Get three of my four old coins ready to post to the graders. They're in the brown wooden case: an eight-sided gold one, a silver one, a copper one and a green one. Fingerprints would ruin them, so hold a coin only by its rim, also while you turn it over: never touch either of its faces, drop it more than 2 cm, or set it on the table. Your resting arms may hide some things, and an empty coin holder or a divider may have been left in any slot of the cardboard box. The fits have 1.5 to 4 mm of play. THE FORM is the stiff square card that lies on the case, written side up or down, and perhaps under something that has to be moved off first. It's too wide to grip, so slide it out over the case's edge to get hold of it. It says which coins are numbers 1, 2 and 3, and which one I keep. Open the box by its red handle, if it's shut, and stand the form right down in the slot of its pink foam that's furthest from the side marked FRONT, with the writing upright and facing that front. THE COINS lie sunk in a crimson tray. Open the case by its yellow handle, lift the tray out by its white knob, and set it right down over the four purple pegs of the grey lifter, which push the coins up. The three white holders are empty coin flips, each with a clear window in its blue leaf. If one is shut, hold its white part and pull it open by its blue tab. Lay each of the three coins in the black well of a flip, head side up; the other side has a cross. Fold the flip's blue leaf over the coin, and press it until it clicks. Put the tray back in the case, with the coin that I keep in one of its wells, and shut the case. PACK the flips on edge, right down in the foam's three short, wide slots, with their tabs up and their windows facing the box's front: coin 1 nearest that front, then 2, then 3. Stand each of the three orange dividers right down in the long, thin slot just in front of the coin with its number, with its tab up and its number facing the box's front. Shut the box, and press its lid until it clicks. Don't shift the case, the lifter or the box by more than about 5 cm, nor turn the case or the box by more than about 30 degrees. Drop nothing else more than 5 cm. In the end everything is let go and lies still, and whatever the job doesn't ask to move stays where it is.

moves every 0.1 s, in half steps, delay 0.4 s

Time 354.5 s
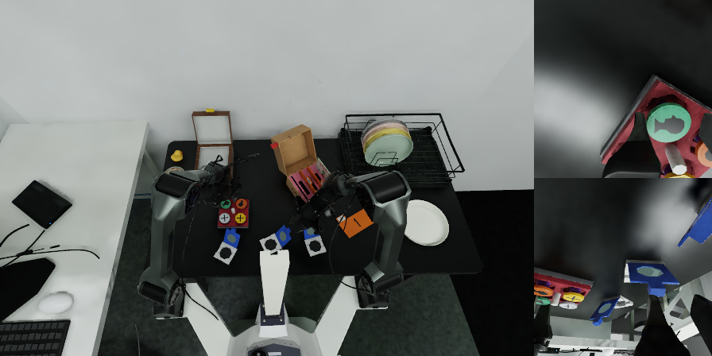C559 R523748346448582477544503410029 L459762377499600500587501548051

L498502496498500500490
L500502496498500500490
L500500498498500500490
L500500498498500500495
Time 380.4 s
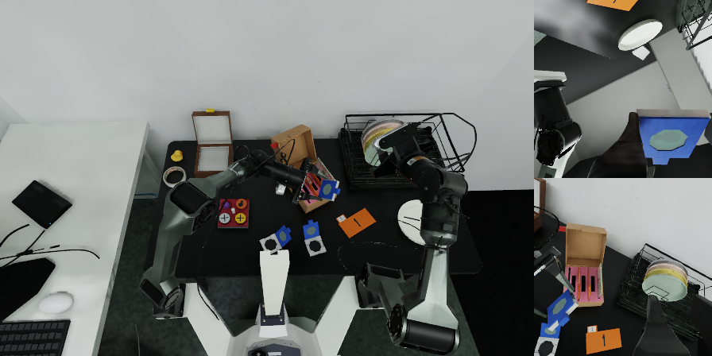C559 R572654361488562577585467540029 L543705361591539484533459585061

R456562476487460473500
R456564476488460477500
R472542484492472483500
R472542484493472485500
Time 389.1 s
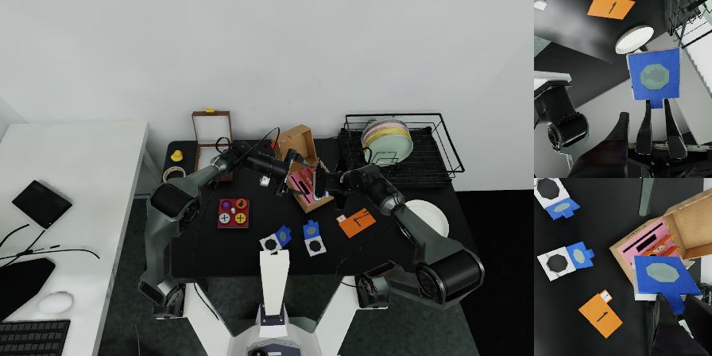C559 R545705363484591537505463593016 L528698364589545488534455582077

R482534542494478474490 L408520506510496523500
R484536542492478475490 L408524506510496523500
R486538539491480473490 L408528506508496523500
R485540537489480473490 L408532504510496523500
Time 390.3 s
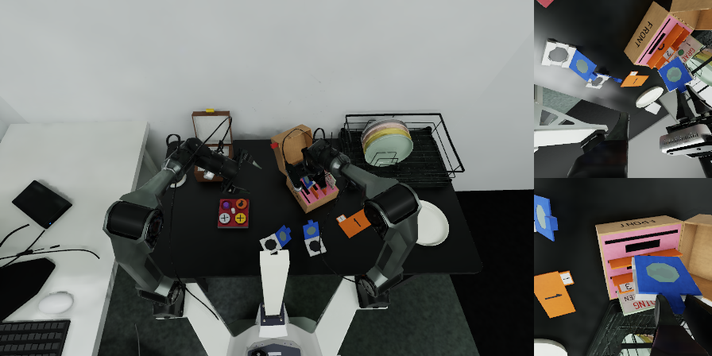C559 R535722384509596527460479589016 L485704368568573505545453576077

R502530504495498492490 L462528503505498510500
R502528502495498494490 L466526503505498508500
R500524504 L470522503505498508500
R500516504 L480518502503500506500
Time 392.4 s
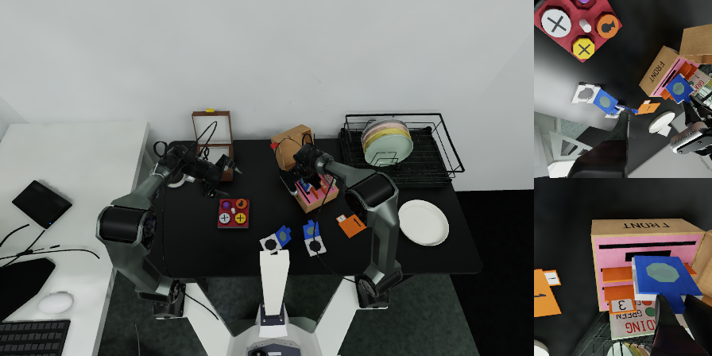C559 R534734387515596524452486587016 L472712369559580511549453573077

R502500500502500498490
hold
R502504500
R502506500502500498490
R500508500
R500510500
R500508500
R500506500
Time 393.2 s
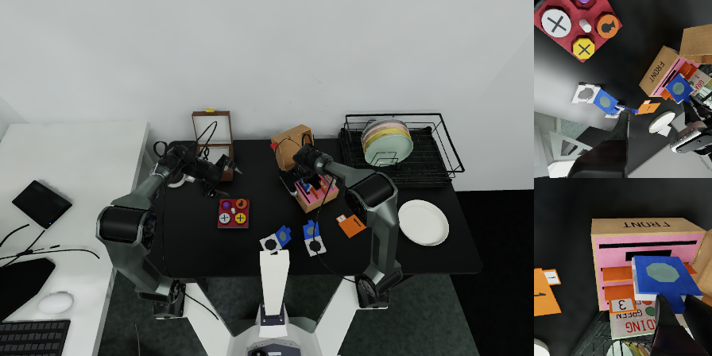C559 R535735387516595525452486586016 L472712369559580511549453573077

hold
hold
hold
hold
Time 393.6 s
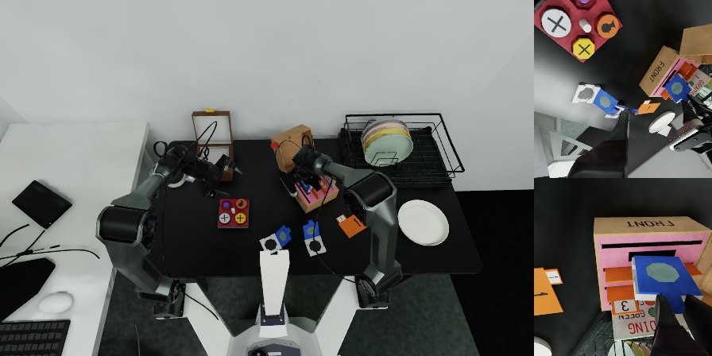C559 R535736387518595525452487587016 L472712369559580511549453573077

hold
hold
hold
hold
R500502500
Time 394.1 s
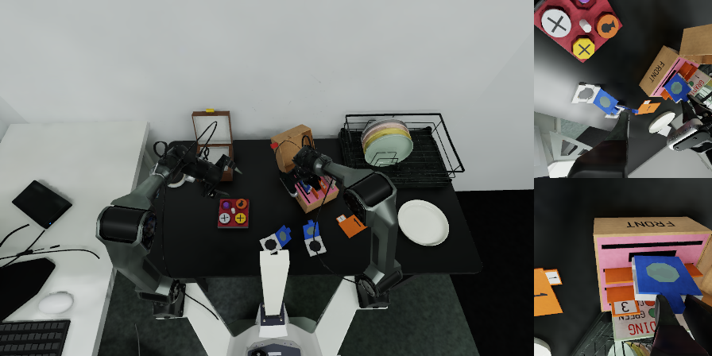C559 R535736387517595525452486587016 L472712369559580511549453573077

R500504500
R498508500
R498510500
R498510500
R500510500
R500506500
hold
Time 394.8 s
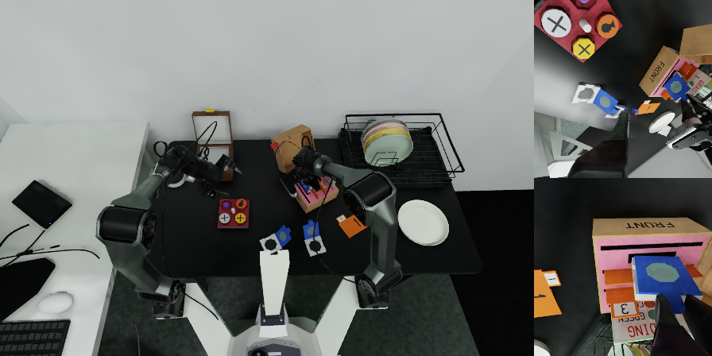C559 R535737387517595525452486586016 L472712369559580511549453573077

hold
hold
R502500500
R502500498
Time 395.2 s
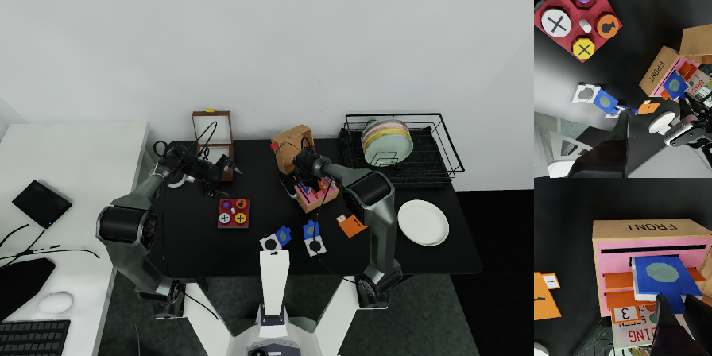C559 R535738387517595525452486586016 L472712369559580511549453573077

R504500496
R505500493
R506500495500502502490
R505498493
R503496494
R503496494
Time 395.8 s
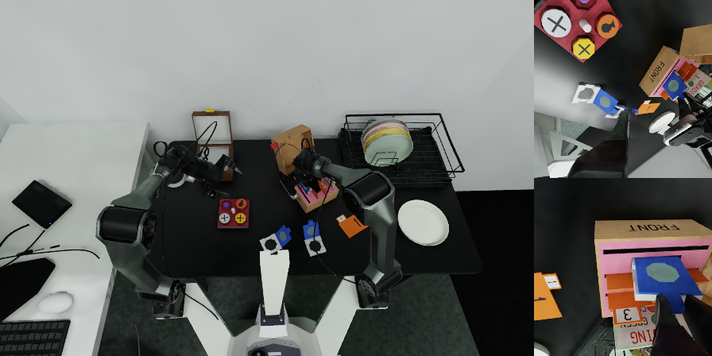C559 R535739387517595525452486586016 L472712369559580511549453573077

R501498494
R502498496496500500490
R500500498494500499490
R500500500492500497490
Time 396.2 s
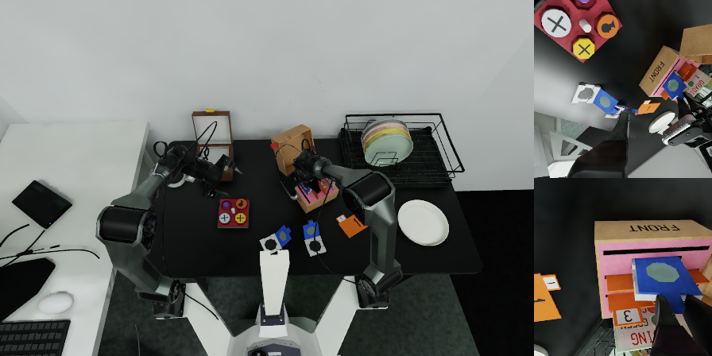C559 R535739387517595526452485586016 L472712369559580511549453573077

R498502502490500497490
R498504502490502497490
R498506502490502497490
R496508504489502495490
R496508504489500495490
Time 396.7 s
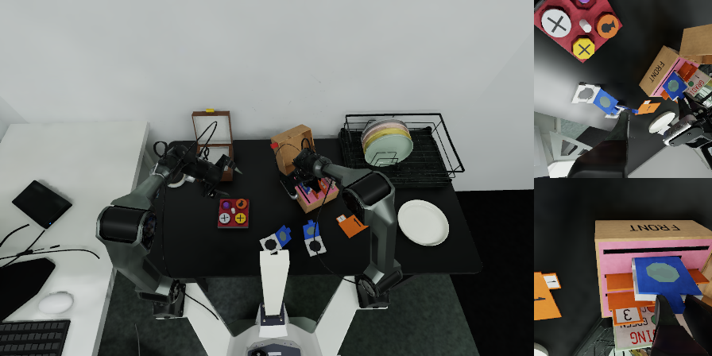C559 R535739387518595524451487586016 L472712369559580511549453573077

R496508504490500497490
R498506504492500497490
R496506504492500497490
R496506502492500497490
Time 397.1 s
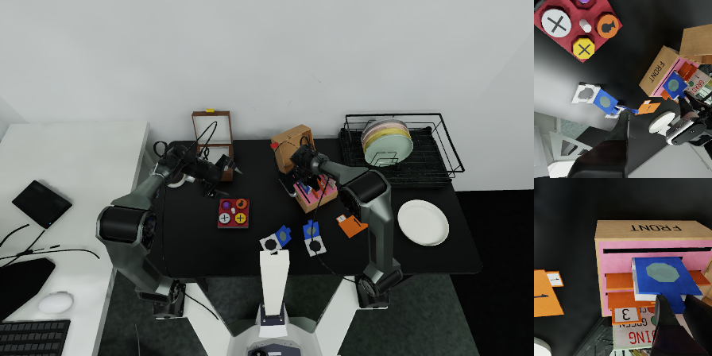C559 R535739388520596520451492587016 L472712369559580511549453573077

R498504502492500497490
R498504502494500499490
hold
hold
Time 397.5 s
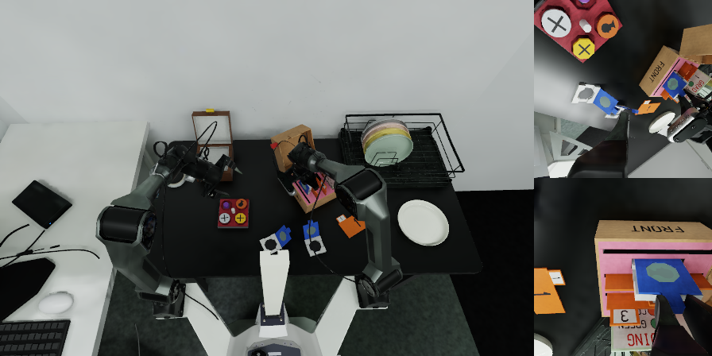C559 R534740388522596516451497587016 L472712369559580511549453573077

hold
hold
hold
hold
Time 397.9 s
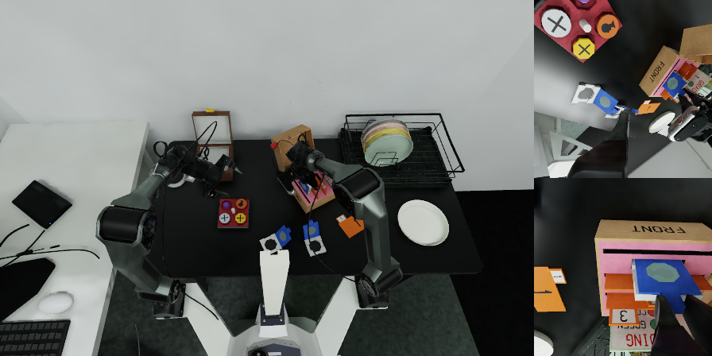C559 R534740388523596515451499587016 L472712369559580511549453573077

hold
hold
R498502500
R498506500
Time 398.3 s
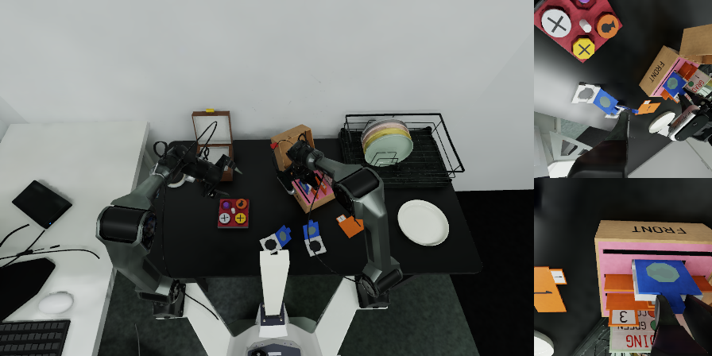C559 R534741388523596514451499587016 L472712369559580511549453573077

R498512502498500500490
R498516502
R498514502
R498514502
R500516502
R500516502
R500516502
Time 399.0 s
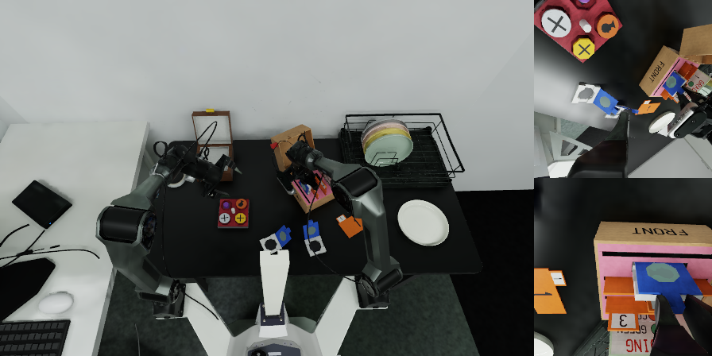C559 R534742389523596513451500587016 L472712369559580511549453573077

R500516500
R500512500
R500508500
R500506500
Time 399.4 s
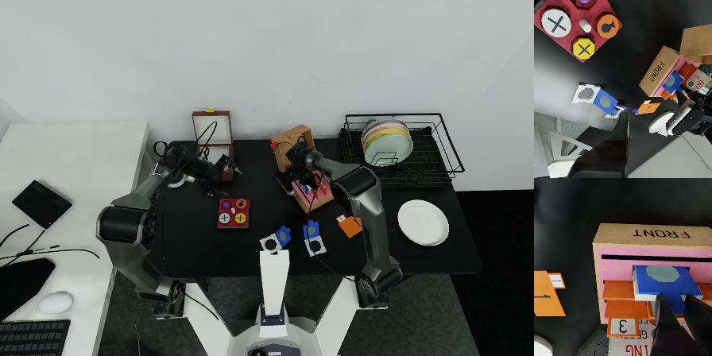C559 R534744389523597512451501587016 L472712369559580511549453573077

R502506500
R500504500
hold
hold
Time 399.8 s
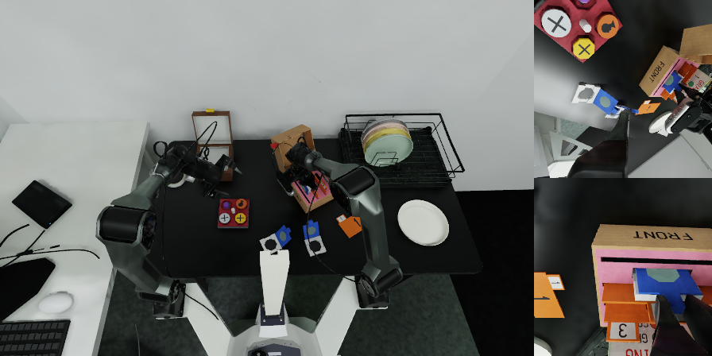C559 R534745389523597512451501587016 L472712369559580511549453573077

hold
hold
R502500500498500500515
R502500500500500500515
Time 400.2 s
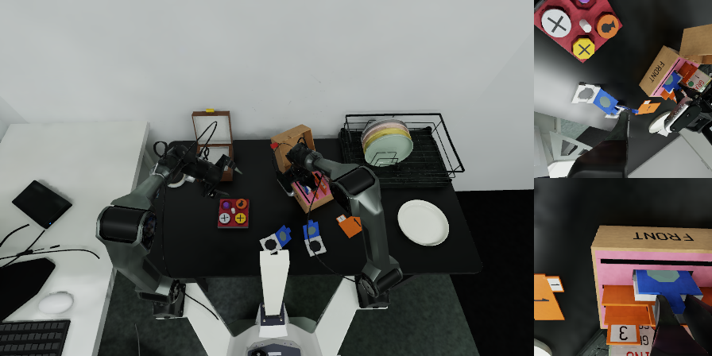C559 R534746389523597512451501587016 L472712369559580511549453573077

R500500500500500500512
hold
hold
hold
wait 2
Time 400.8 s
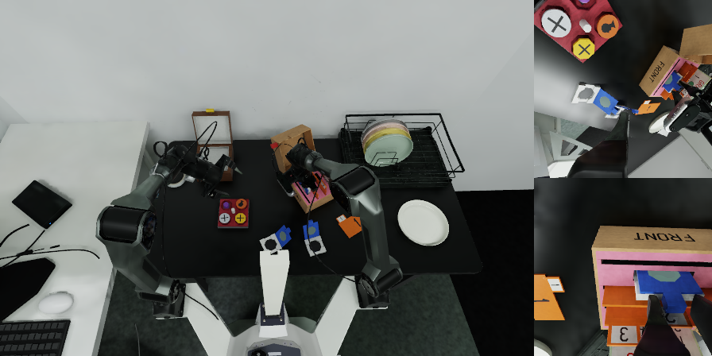C559 R534746388523597512451501587029 L472712369559580511549453573077

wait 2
R494482497 L502510500502508504500
R489466493 L504520500505518508500
R505448489500508504500 L502532504507530513500
R521434486501516506500 L505538506512538517500
R547438482501526508500 L505540508514542519492
R572452477501536508500 L505538508514542519492
R566470480501532506500 L505526506511532513485
R568472480501532508500 L505526506509532513485
